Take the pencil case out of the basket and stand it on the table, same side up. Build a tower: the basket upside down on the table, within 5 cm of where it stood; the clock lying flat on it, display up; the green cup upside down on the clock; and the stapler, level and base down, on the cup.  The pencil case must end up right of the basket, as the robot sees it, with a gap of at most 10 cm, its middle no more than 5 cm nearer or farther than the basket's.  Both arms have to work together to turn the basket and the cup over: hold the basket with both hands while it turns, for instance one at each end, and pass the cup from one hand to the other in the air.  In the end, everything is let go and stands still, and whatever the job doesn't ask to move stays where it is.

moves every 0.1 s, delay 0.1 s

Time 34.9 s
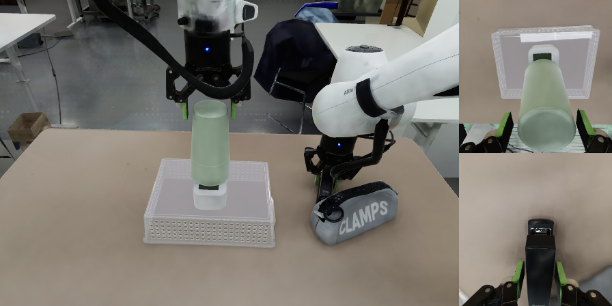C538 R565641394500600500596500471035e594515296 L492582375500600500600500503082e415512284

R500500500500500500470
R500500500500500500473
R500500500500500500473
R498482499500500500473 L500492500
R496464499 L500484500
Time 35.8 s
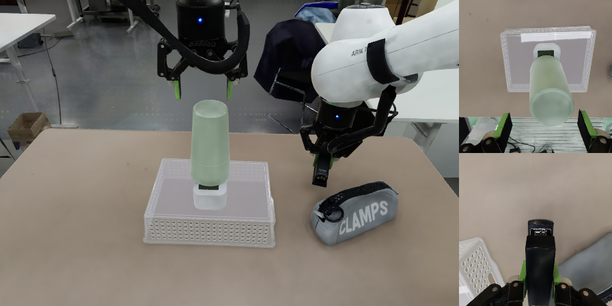C538 R555617392499600500596501471027e597511287 L486569375499600500600501503083e408512283

R474447493 L441494493
R472446492 L438496493
R472447493 L437497493
R473448493 L438497493
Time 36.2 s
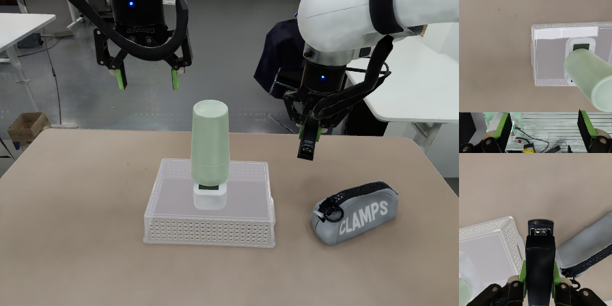C538 R543594388499600500596501471027e596510283 L460566373500600499600500503083e389511279

R473448493 L438497493e461506476
R472448493 L438497493e467507473
R469455493 L454497494
R467462493 L470498495
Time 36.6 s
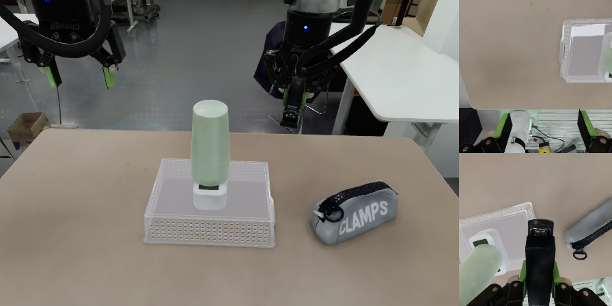C538 R530573385499600500596501471027e593511284 L435565370500600499600500503083e374514272

R462472492 L489500499
R460478491 L497501501
R457488490
R455494490
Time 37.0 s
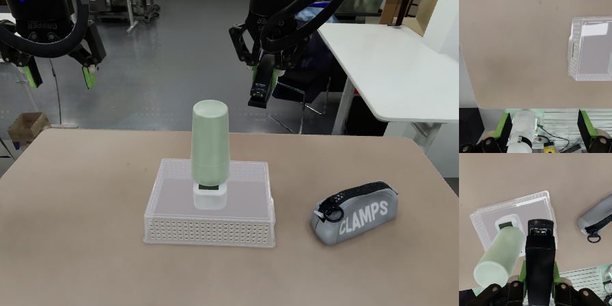C538 R513564380499600500596501472027e587514289 L432565369500600499600500503083e371515270

R454500490
R453502490
R466501492
R478499495
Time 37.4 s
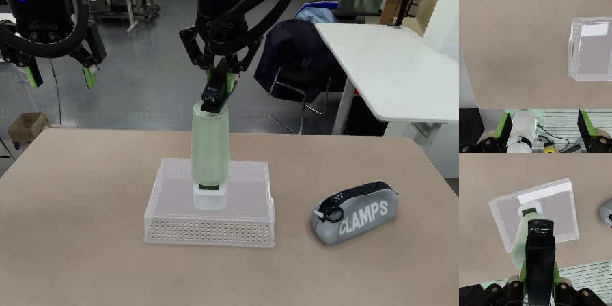C538 R494565375500600499596500472027e579518295 L432565370500600499600500503083e371515270

R493497500
R498498501
hold
hold
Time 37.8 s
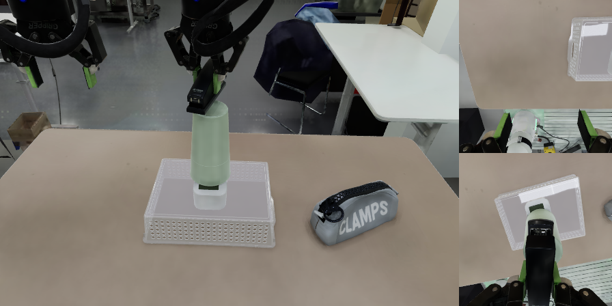C538 R492565375500600499596500471027e577519296 L432565370500600499600500503083e371515270

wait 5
R500504499
R500508498
R500511498
R500511499
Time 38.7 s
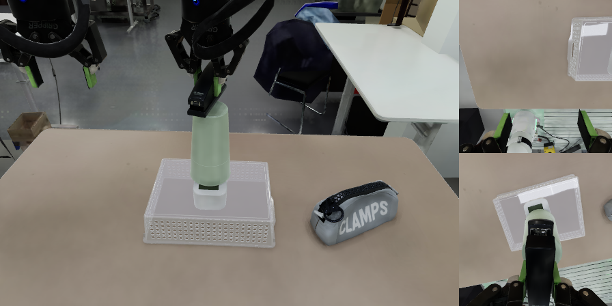C538 R492567375500600500596500471027e577519296 L432565370500600499600500503083e371515270

R500507500
R500505501
R500502500500500500533
R500502500500500500533
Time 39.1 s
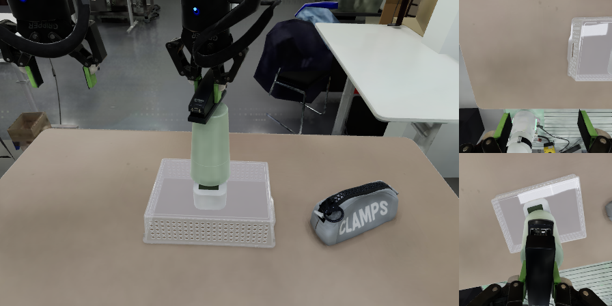C538 R492569375501600500596499471027e578518295 L432565370500600499600500503083e371515270

R499501500500500501533
R500501500500500501525
R500501500500500500517
R500501500500500500509
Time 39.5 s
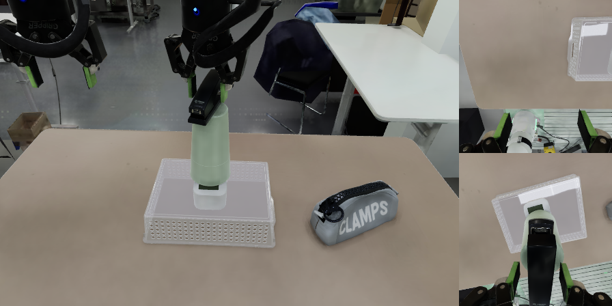C538 R492569375500600500596500471059e578518295 L432565370500600499600500503083e371515270

hold
hold
hold
R499493500
R500486500
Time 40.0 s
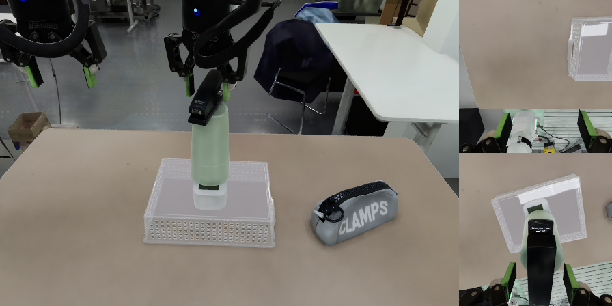C538 R492569375500600500596500471060e578518295 L432565370500600499600500503083e371515270

R504473499
R507465498
R525470495
R541481492
